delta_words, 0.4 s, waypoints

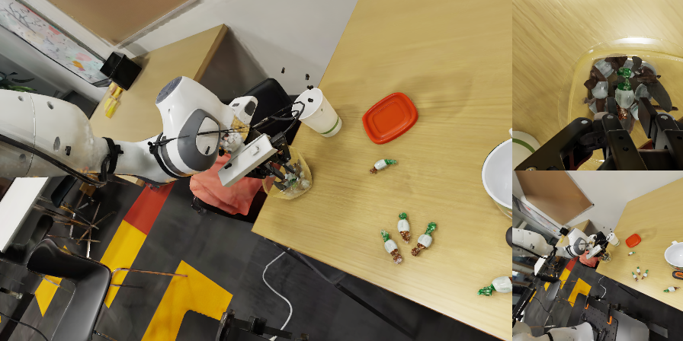R -398 547 502, 0 100 0, -98 0 -21, 26. Camera 604, -53 60 60, 74 67 0

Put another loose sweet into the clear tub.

R right 5 up 61 near 10 ccw 4 open 1
